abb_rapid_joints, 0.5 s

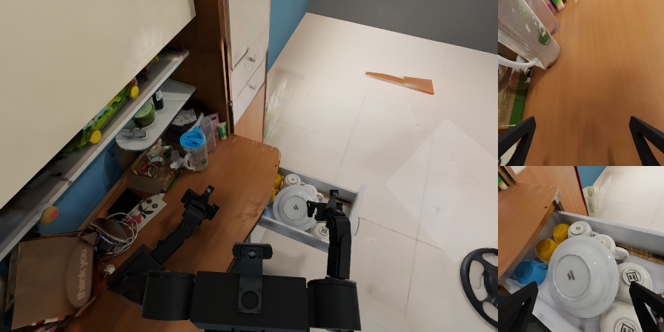R joints -5 14 -9 -103 -33 9 58, 464 -261 75, 79 28 -55, 17 -96 -24, 97. L joints 15 -38 -34 115 13 14 -63, 442 224 97, 78 -1 -63, -33 -86 -39, 99. Camera -141 -5 1199, 57 4 -82, 7 -100 0
T_ROB_R: MoveAbsJ [-5.3,14.5,-8.6,-103.0,-32.8,8.7,58.1], vmax, fine, tool0;
T_ROB_R: g_MoveTo 96.7;
T_ROB_L: MoveAbsJ [15.0,-37.6,-33.7,114.6,12.7,13.8,-63.0], vmax, fine, tool0;
T_ROB_L: g_MoveTo 99.2;

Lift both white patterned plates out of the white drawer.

T_ROB_R: MoveAbsJ [-14.6,22.4,-8.9,-79.3,-53.9,20.0,69.1], vmax, fine, tool0;
T_ROB_R: g_MoveTo 82.5;
